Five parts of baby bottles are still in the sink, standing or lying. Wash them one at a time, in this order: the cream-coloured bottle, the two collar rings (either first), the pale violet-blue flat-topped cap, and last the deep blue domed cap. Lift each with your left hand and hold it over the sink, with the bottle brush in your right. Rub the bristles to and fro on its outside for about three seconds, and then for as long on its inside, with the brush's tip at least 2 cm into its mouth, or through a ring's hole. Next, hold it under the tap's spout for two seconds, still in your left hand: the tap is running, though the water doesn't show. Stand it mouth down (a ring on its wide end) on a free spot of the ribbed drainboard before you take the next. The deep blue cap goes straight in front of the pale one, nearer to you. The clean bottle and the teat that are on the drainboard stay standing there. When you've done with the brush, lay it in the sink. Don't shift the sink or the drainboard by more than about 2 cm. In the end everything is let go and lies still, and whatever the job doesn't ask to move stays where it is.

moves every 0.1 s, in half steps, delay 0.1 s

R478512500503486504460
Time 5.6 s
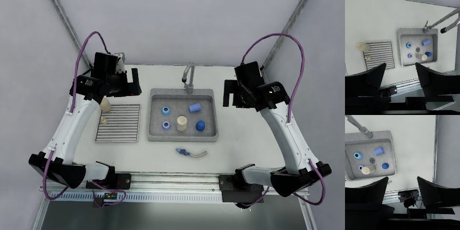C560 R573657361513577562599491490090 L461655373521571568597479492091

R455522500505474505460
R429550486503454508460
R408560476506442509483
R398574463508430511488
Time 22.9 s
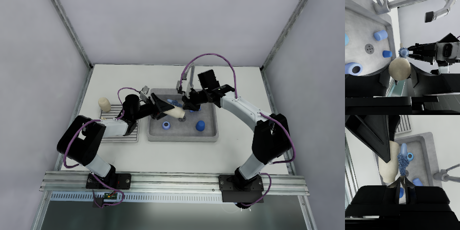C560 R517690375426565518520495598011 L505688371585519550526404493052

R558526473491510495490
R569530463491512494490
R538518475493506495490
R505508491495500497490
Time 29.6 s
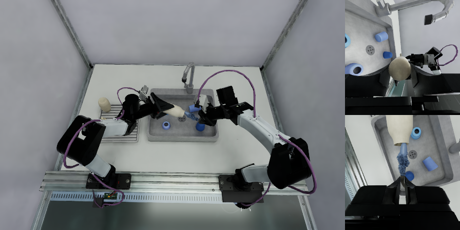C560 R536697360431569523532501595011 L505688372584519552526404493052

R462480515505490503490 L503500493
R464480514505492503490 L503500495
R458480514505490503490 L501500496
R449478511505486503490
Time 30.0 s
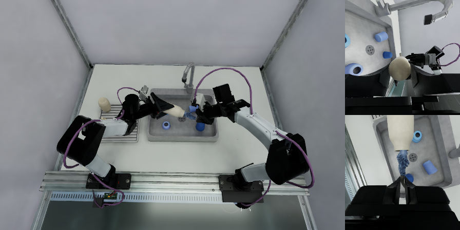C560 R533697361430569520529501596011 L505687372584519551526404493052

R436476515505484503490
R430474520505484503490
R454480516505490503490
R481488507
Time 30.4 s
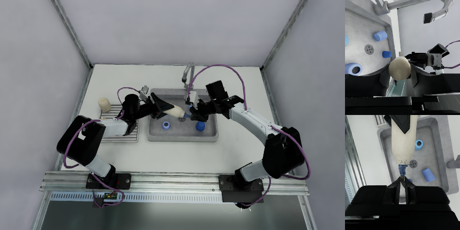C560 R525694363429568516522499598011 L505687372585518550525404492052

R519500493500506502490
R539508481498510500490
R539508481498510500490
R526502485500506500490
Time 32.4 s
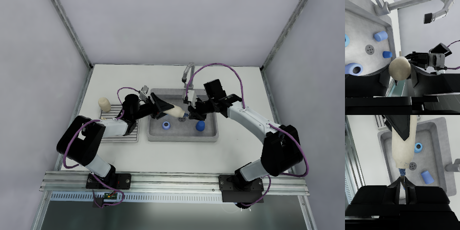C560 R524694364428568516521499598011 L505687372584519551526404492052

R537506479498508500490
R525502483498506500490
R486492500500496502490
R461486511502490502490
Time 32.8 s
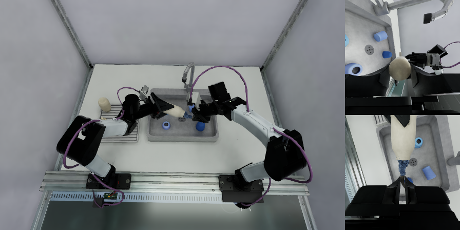C560 R529695362429568518524499597011 L505687372584518550525404492052

R453484512502490502490
R451482513503488504490
R484490501502496502490
R517498493500504502490
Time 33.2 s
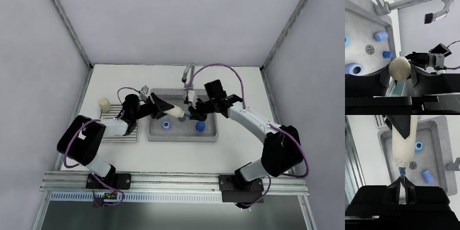C560 R525694363428568516521499598011 L505688372584519550526404493052

R532502486500508500490
R543506478498510500490
R517498495500504502490
R488490512502498502490
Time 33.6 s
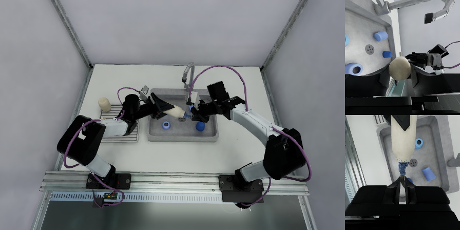C560 R529695362429568518525500597011 L505687372584518550525404493052

R478488516
R478488516
R484488511
R487486508
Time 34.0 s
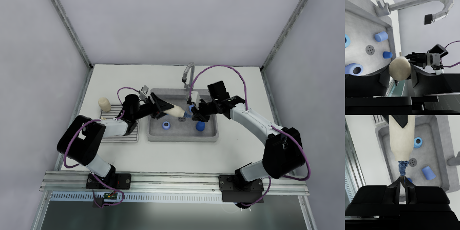C560 R528696363429569518525500597011 L505688372584519551526404493052

R487486508
R487486508
R487486508
R491488508
R495490505
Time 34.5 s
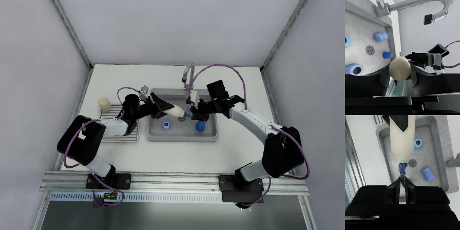C560 R527695363429568517524500597011 L505687372584518551526404492052

R497492505
R497494505
R497494505
R497494505
R497494505
R498494502
R498496502
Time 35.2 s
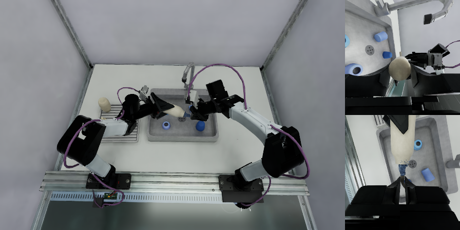C560 R526694363429568517523499597011 L505687372584518551525404492052

R498496502
hold
R519500491500504502490
R537506479500508502490
R560516461500512500490
R584526447497514496490
R611540438492514487490 L496504503
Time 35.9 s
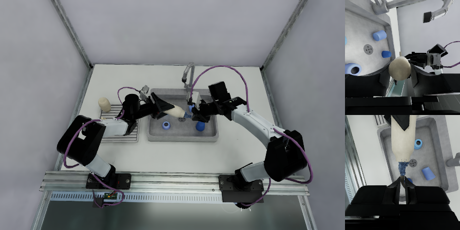C560 R531694360428567521526498596011 L505687371585518549525403492052

R626550433486510478490 L497504505
R643540448481508471490 L501496538528488509490
R655528458475508464490 L505484572556478517490
R663512467467510465490 L522478614577472521490
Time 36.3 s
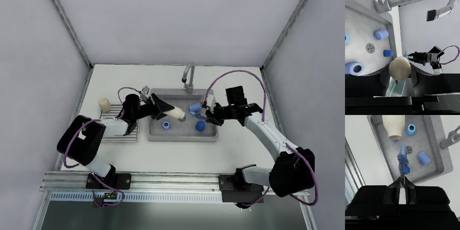C560 R550694360436571530535493593011 L505690372584521551530405489052

R662492475464510468490 L541470641589470523490
R657490480463512472490 L554464647589472519490
R648494476460512479490 L557464640584472516490
R614506466461508485490 L546460612568478508490
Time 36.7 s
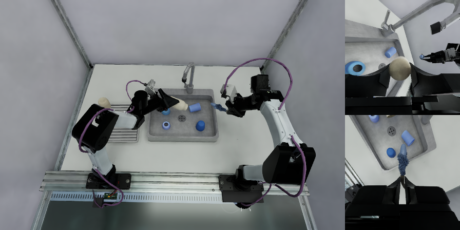C560 R575685369448578536545489589011 L512695390576515563546419464052

R587512462464506490490 L538458587555482502490
R544524450465502496490 L520450557540486497490
R516530442467500500490 L511446539531488492490
R502536441467498500490 L506446525525492490490
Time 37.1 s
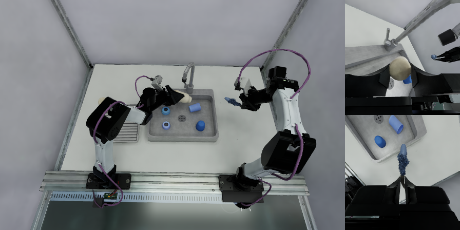C560 R586682372453581535547490587011 L516696399572510568553428454052

R498536441470498501490 L505450519520494488490
R500534445470500501490 L505452517518494487490
R499534447470500501490 L507452517516496487490
R500532451472502501490 L507456515516496487490
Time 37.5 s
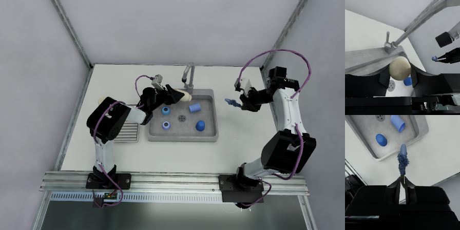C560 R586683370453582532546492588011 L516694400571507570553430452052

R499528458476502502490 L506466509512498490490
R498520466482502501490 L503478504507498493490
R497514474488500502490 L500490500
R497508484492500501490 L500496500
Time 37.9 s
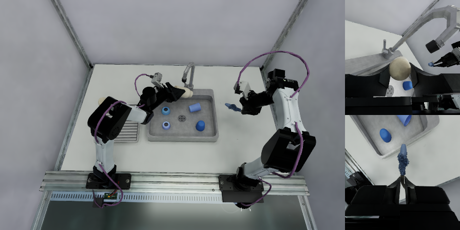C560 R586686365453585525547500588011 L517690402571500571551431449052

R497504494
hold
hold
hold
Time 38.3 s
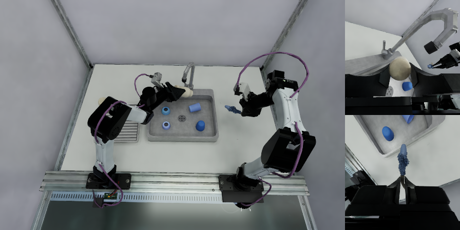C560 R586686364453585523547502588011 L517689402571499571551430449052

hold
hold
L500504498
hold
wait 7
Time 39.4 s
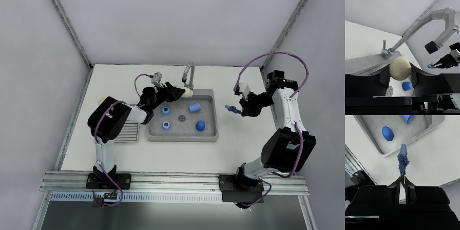C560 R586686364453585524547502588011 L517690402571500571551430450052

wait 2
L469524495495492519490
L440548492489484541490
L393548480488476557490
L359530470491472567490
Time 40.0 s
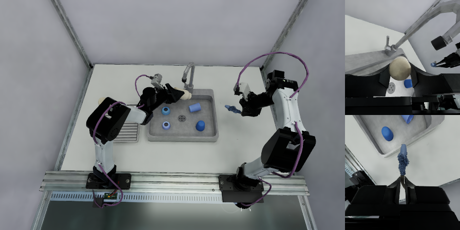C560 R586686364453585524547501588011 L513695399568512572560434455052

L326516468493470574490
L308516469492470579490
L304534470483474586490
L303556464473478590490
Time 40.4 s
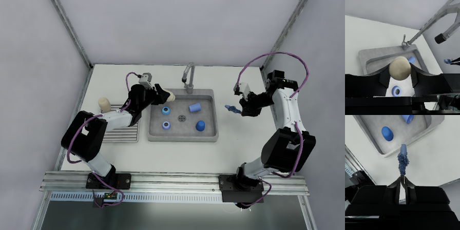C560 R586686364453585524547501588011 L493689396553526581580452463052

L311568475465480591490
L317560488463484588490
L344540513470486572490
L365528530478488559490
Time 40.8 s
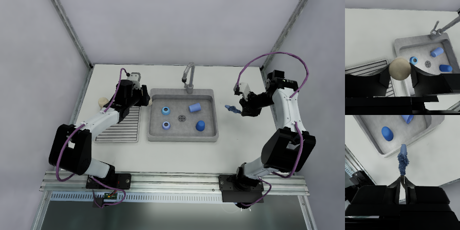C560 R586686364453585524547501588011 L464694395526554580597486478052

L404556521479492542490
L435582510479496532490
L458586493481500522490
L469576487484500515490
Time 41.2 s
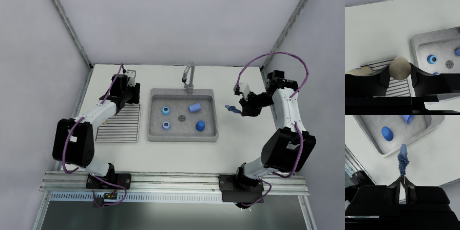C560 R586686364453585524547501588011 L454700398515563576598500481052

L474556488490498510490
L477538494495498507490
L480522500
L480516502
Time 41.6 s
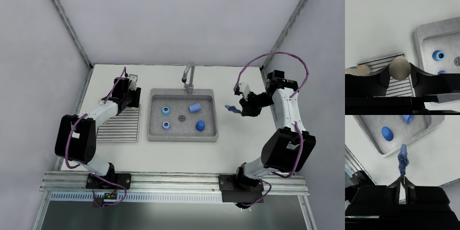C560 R586686364453585524547501588011 L453706396513567573598502480052

L480516502
L480516502
L482514501
L490510500
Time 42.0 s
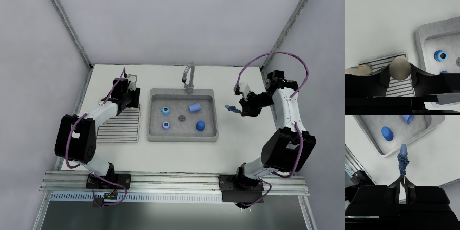C560 R586686364453585524547501588011 L451707396512567573598503481052

L496506501
hold
hold
L502506500498500500490
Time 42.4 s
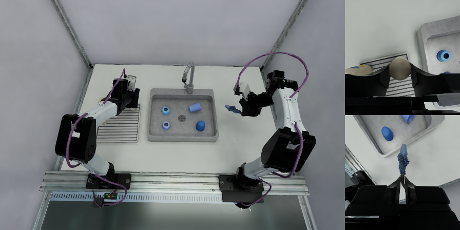C560 R586686364453585524547501588011 L451708397511567573598504481052

L502512500496500499490
L500514502
L502514502494500499490
L502506502498500498523
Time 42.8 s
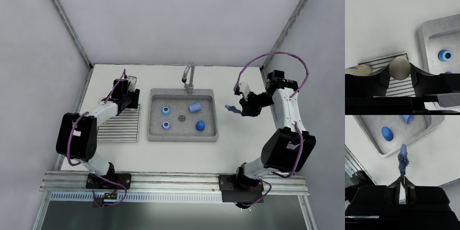C560 R586686364453585524547501588011 L450710396511569572598504481052

L503498504500500498523
L503494504500500498522
L503494504
L503494504
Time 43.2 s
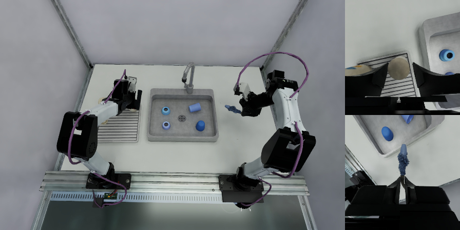C560 R586686364453585524547501588011 L450711396511570571598504481073

L503494504
L503494504
L503494504
L503492504
L503494504
L502496500
hold
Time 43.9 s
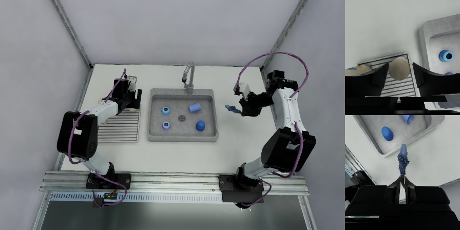C560 R586686364453585524547501588011 L450710397511569571598504481073

hold
hold
hold
hold
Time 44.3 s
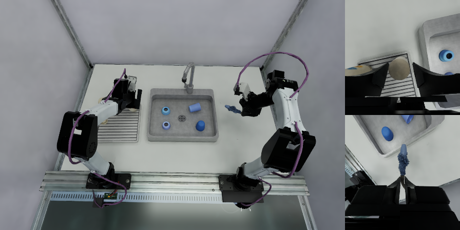C560 R586686364453585524547501588011 L450711397511570571598504481073

hold
L499490482494500501500
L493480463486500502500
L498442464492500501500
L505398473502500500500
L527384479512504498495
